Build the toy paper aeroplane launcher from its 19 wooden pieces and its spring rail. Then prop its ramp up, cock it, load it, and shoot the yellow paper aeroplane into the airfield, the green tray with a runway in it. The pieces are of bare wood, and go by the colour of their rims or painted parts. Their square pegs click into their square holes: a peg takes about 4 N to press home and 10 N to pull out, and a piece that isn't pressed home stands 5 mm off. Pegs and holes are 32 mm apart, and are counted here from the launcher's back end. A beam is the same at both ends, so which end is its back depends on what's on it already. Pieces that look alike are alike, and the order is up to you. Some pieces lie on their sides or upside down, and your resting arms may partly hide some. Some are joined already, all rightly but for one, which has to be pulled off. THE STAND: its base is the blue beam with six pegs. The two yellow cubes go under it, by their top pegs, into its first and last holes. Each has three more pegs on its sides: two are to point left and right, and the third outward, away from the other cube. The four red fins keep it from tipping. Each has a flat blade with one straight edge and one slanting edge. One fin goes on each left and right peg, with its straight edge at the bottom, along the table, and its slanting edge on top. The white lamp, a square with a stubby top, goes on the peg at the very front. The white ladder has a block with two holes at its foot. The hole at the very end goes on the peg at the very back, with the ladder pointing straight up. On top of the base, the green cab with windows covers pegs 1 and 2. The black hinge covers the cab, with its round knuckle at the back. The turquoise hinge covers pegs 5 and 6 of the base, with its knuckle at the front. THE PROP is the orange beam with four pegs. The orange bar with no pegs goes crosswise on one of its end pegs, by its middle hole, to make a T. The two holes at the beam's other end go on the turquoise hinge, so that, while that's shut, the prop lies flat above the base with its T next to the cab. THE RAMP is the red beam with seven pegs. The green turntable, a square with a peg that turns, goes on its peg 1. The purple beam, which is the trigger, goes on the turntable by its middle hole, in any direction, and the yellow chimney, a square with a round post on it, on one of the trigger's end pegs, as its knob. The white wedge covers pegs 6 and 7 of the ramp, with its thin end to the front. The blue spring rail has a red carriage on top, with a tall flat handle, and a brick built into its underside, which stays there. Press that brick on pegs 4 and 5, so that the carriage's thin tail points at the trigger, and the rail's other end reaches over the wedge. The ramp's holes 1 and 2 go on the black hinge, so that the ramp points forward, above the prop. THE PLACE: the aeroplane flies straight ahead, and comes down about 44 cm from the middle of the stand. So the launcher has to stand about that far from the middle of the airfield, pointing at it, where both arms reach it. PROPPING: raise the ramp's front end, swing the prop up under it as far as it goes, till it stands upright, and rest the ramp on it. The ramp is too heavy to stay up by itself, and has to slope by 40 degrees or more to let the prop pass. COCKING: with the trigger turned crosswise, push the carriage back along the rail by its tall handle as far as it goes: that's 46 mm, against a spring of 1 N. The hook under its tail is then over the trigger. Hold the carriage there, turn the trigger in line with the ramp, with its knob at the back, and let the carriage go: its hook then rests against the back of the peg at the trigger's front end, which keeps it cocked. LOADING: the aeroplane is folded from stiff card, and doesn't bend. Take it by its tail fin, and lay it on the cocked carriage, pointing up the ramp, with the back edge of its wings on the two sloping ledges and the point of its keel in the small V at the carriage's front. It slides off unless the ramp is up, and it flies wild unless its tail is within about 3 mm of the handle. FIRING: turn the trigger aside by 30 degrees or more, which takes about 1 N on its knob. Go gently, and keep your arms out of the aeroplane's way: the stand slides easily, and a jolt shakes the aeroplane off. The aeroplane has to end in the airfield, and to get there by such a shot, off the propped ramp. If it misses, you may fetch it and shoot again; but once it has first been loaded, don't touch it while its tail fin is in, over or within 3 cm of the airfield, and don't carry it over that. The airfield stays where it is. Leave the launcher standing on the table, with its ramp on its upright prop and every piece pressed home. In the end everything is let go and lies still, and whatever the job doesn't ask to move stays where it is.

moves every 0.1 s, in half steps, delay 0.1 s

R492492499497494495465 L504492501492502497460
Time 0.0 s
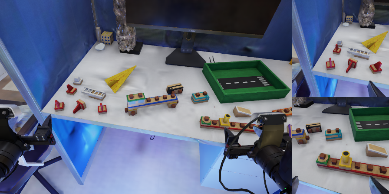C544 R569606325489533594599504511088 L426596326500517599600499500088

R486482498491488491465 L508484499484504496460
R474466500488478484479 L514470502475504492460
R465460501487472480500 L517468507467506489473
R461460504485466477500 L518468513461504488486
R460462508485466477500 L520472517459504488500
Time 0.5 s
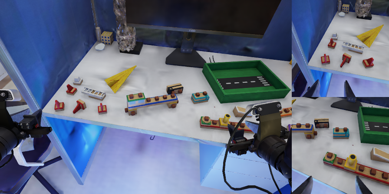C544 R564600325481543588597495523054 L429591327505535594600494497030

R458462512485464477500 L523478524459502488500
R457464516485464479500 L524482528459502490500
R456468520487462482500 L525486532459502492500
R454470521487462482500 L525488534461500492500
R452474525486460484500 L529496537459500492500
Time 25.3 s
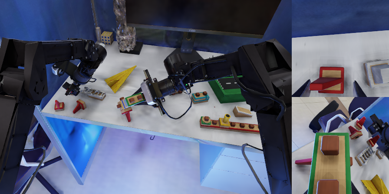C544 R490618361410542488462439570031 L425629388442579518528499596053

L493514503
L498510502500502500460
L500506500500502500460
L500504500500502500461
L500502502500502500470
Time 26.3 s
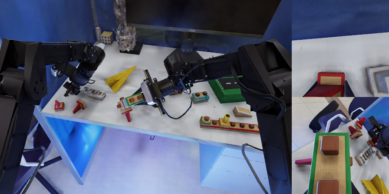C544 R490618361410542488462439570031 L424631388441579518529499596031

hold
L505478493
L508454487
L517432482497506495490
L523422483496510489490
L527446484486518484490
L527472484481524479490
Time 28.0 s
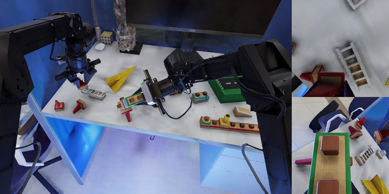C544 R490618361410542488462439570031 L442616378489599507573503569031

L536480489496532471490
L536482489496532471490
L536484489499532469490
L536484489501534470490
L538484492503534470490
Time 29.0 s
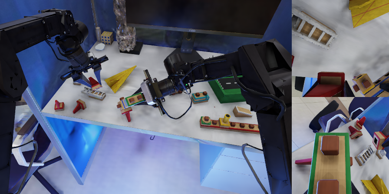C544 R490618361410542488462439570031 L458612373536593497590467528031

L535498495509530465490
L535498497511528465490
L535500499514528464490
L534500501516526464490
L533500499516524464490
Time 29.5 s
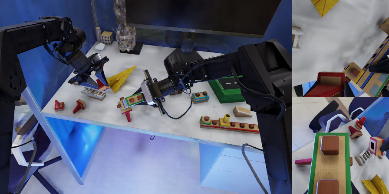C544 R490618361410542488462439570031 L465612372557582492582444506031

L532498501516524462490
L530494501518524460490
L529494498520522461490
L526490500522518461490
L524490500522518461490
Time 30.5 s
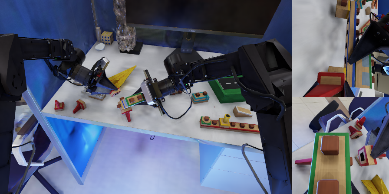C544 R490618361410542488462439570031 L474615369586549488545415471031

L513492496505500493490
L513492494505500493490
L511494492503500492490
L510488498503500492490
L508486501503500494490
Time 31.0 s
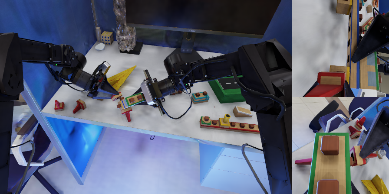C544 R490618361410542488462439570031 L475617366587549489544415470031

L508484503503500494490
L506484503503500494490
L506486503503500494490
L506486503503500494490
L504488503
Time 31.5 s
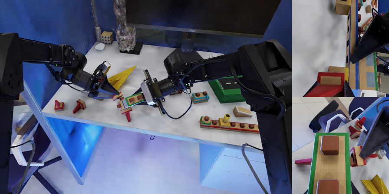C544 R490618361410542488462439570031 L476616366587548489543415469031

L502492500
L502496500
hold
hold
hold
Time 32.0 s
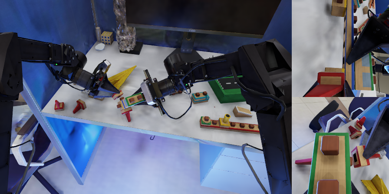C544 R490618361410542488462439570031 L476615366588547490542415469031

hold
R500504500500502498490 L505504497501502496490
R500506500 L507510493501504492490
R502506500 L509510493501504494490
R500504500 L509510495
R500504500 L511506496500502498490
R498504500 L513504496
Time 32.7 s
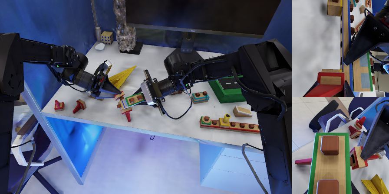C544 R490618361410543488462439570031 L478615366589544489538414467031

R496502499 L516498498500500498490
R494500499502498500490 L520494501501502496490
R494500499 L520490503502504498490
R494500499 L519486505504508501490
R492500497 L516492498503512507490
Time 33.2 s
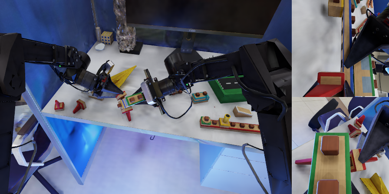C544 R490617362410543489462439569031 L480616367588546489540415465031

R493502495 L511498492502516510490
R493502493500498502490 L508502485500516510490
R495502493 L505504483498514510490
R497502495 L501508480496512510490
R496502497 L501510482497510508490
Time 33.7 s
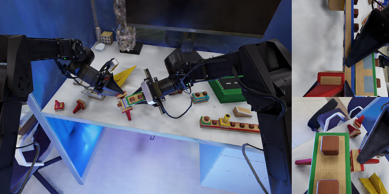C544 R490617362410543489462438569031 L480615366582555483545421458031

R500504498498500498490 L500510488497506506490
R504504501 L499510492497504504490
R504504501 L501510492
R504504503 L501508492
R504504503 L501508494
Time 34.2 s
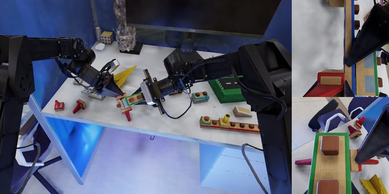C544 R490617361410543489462438569031 L479616365580557481545422457031

R504504503 L501508494
R504504503 L501508494
R504504503 L501508494
R504504503 L499506494
R502504502 L499506496
L499506496
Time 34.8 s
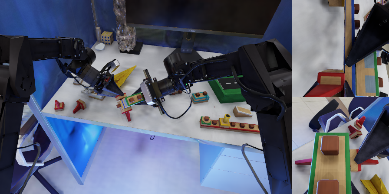C544 R490617361410543488462439569031 L480616365580557480545422457031

L499506496
L499504496
L499504496
L499504496
L498504498
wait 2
R501500508504502499490 L502512486493502503490
R502498516508504499490 L506522473489504504490
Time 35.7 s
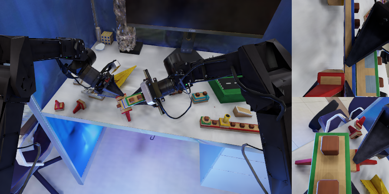C544 R490618361410543488462439569031 L480617365580557480545422457031

R502500514508504499490 L506520477491502505490
R501496522512504498490 L507522471486502510490
R499492530516506498490 L510528463482504513490
R501492533516506498490 L510530463481504515490
R501492531516506498490 L509528465486508510490
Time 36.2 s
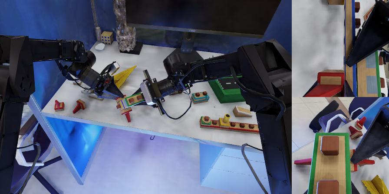C544 R489618361410543488462439570031 L480617364580556480545421459031

R501492531516506498490 L509526465489512506490
R500494526514506498490 L509520471491512505490
R501496522512504498490 L508516475493508505490
R499496518512504498490 L507514479495506505490
R500496514510502500490 L507510483497504506490
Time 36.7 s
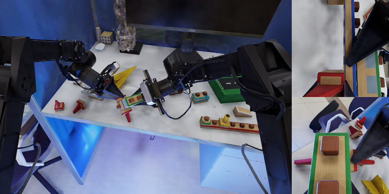C544 R490618361410543488462440570031 L480617364581555479544420459031

R500498512508502499490 L506508487497504506490
R501500508506502499490 L505506491499502506490
R501500508506502499490 L505506491
R500498510506502499490 L505506491
R500498510506502499490 L505506491
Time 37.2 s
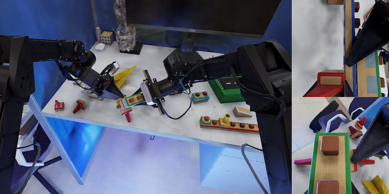C544 R490618361410542487462440570031 L480617364580556480545421459031

R500500510506502499490 L505506491
R500500510506502499490 L505506491
R500498510506502499490 L505506491
R500498510506502499490 L505506491
R501500508506502499490 L505506491
R501500508506502499490 L505506491
R501500508506502499490 L505506491
R501500508 L506506489
R501500508 L506506489
R501500506 L506506489
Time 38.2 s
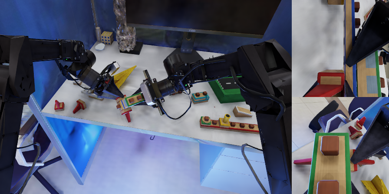C544 R489618361410542488462439569031 L480617364580556480545421459031

R501500506 L506506489
R501500506 L506506489
R501500506 L506506489
R500500502502500498490 L505502495500504502490
R500498498500500498490 L504496503504502501490
L504496501504502501523
L502498500502502500523
L504498501502502498518
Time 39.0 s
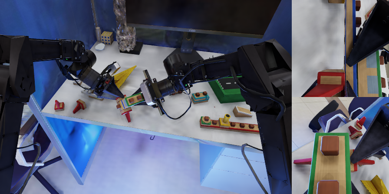C544 R489618361410543488462439569031 L480618363579558479546422458042

L505490507505500493500
L507490507505500493500
L507490507505500493500
L507490507503500494500
L490470511503498494500
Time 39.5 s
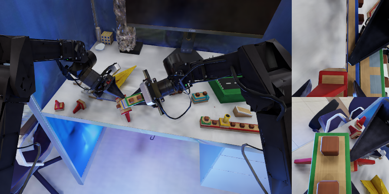C544 R489618361411543488461439569031 L480618363578558478546422458052

L470454514
L461454518491488505500
L460462524484480514500
L468480523477474521500
L475494520472472524500
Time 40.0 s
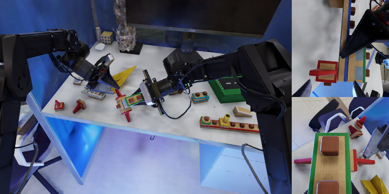C544 R489618361411543488461439569031 L475610367578559481551421466052

R498500498492502497490 L475500520470470526500
R498502498487506492490 L472498522472468526500
R498504498482508487490 L472498522472466524500
R499506494476510482490 L474498522474466522500
R501508492472512482490 L475498520474466522500
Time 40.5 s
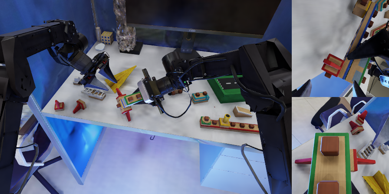C544 R490618363414551491460446574031 L471609371571569483570428499052

R504508486470512483490 L475498520476466523500
R506510485468512485490 L473498520476464523500
R509512481466514487490 L472498522478462523500
R511514479463514488490 L470498522478462523500
R516516478463514488490 L471498520478462523500
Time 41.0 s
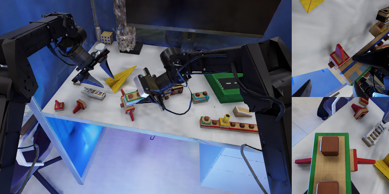C544 R492619364421561493463462585031 L467607374564576487576441526052

R518516476461514488490 L471500518479460521500
R520516477461514488490 L471500518481460521500
R522518477463514490490 L470500522483460520500
R524518477463514490490 L469502519483460520500
R522514477467510493490 L469504517483458520500
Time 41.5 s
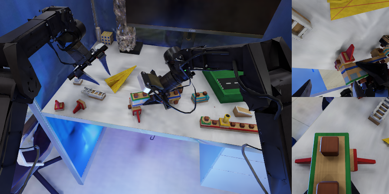C544 R499622365428569491472484595031 L463607378555583491572458554052

R518512474470508495490 L469506517482458522500
R506508477478504501490 L469508519483458520500
R495504479483502503490 L469512515483458520500
R489502478487500506490 L468518513483458520500
R489502478487498506490 L467520515483458520500
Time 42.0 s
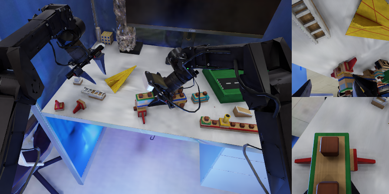C544 R504624364431572488478494597031 L459609380546589493557476578052

R489502478489498506490 L466540513481460521500
R489500478489498506490 L467558507477464521500
R489500482491498505490 L473542506485476516500
R490498486493498505490 L477536503488484512500
R490498488493498505490 L479534503490488511500
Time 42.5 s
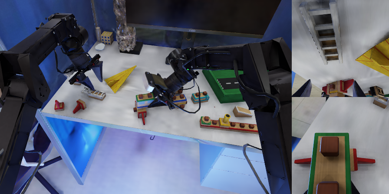C544 R504624363431571487478497597031 L455618381537592489540494591052

R491498493 L480542501488488510500
R493498495 L480536501492490511500
R495498495 L481524503495490509500
R497496495 L483518505497492508500
R497498495 L487502506501494506500
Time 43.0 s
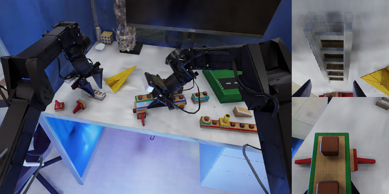C544 R503624362430570485477498597031 L454626380534593484535503594052

L487492506505496505500
R499498504 L488484510509496505500
R499498504 L491476517512496504500
R501498504 L493476517512496504500
L492482511508496503500
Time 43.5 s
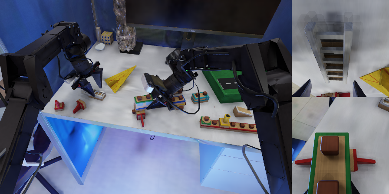C544 R502624361430569484477499597031 L454625381533593486534502594052

L491486509505496505500
L489492508505496505500
L489492508505496505500
L488492510505496505500
L488490510506496503500
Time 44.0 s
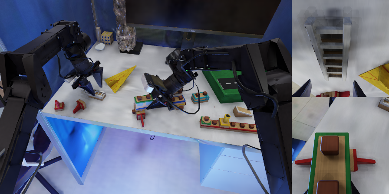C544 R502624361430569484477499597031 L454624381533593487534501594052

L489492506
L493496503
L496500501
hold
hold
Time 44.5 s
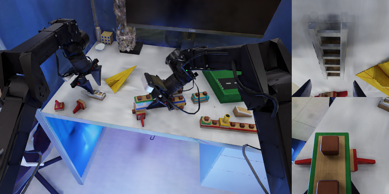C544 R502624361430569484477499597031 L453623382532594489533500595052

R500498502502500500523 L504518499
R500498500502500500523 L510536498
R512478504502500498519 L516544500
R525458506 L518540501
R545448509500498502500 L512520502502500500460
R563448514497498506500 L506506503502500500460
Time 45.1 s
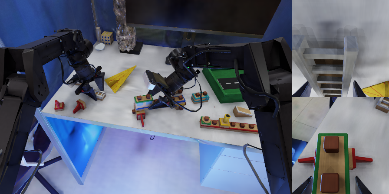C544 R505621362429569483477500597053 L455631381532594488533501595045

R565456510495496505500 L502500502502500500462
R566472508495494509500 L500500502500500500470
R568490504494494513500 L500500500500500500470
R570498505494496515500 L500500500500500500470
R546496503496496510500
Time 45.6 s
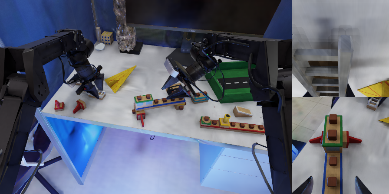C544 R521614367424562481476501597053 L456631381532594490532499595031

R535504499496496510500
R527510496498496510500
R531514499496498510500
R530512503499500508500
R522508499497498506500
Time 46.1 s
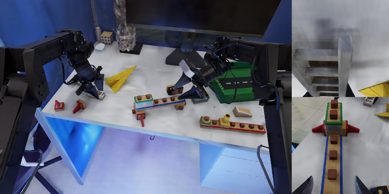C544 R530616369419555481477500597053 L456631381532594489532500595031

R515504496497498506500
R511502494
R505506495
R501510494500498502500
R497514493499500504500
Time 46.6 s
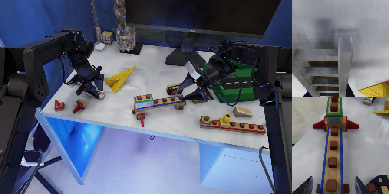C544 R533618370417552480477500597053 L456631381532594490532500595031

R497514495
R498508498
hold
R501500496
R501500494
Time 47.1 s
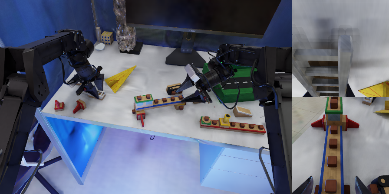C544 R533620370416550481477498597053 L456631381532594490532500595031

R501500494
R501500496
hold
hold
hold
hold
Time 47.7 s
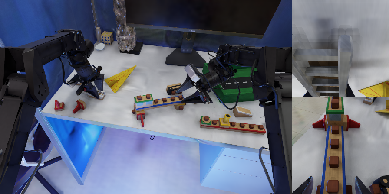C544 R533620369416550480477500597053 L456631381532594490532500595031

R484508496500500502500 L500474498
R469518491 L500448498
R458520494 L517440511507504493490
R456516497 L531444523516506486490
R475506502 L542462531525508482490
R489498504 L545468535532508479490
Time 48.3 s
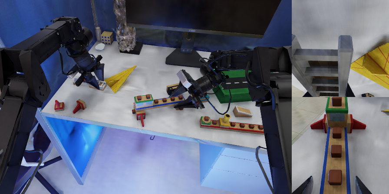C544 R526625366416550479476500597053 L458621384536593496533491594031

R497492506 L546470540540508478490
R499494504 L547474538542510476490
R499494504502502502460 L546482529542512476490
R499494504502502502460 L545486521542512476490
R498494502502500500461 L543486509544514476490
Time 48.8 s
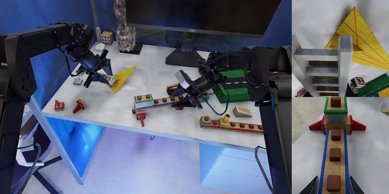C544 R525625367416550479476500597035 L467618389550585517535463586031

R498496502502500500469 L542484500544514476490
R500496502502500500469 L538482490544516476490
R500496500500500500469 L535484483542516478490
L524482492561542501490
L514482504579568524490
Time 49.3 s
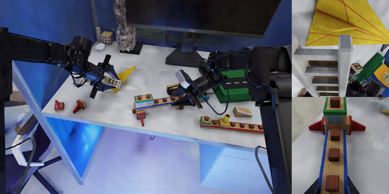C544 R525625367416550480476499597031 L475619385564570532537435567031

L507482509591584538490
L505488505593588543490
L506488503594590545490
L506490503592590545490
L506490503592590545490
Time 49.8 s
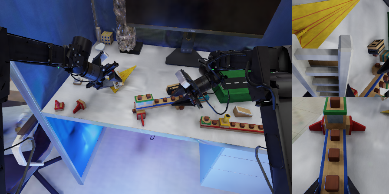C544 R526625367416550480477500597031 L475617386566567535575435484031

L506492501592588545490
L513496480573562523490
L522498461555536500490
L526494447547524485490
L525490441545520481490
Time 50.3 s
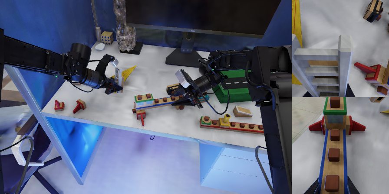C544 R526625367416550480477499597031 L477620379569562537562475426031

L520484463535514485490
L516488464530514486490
L512500449530514486490
L512508437528516486490
L516506446530514488490
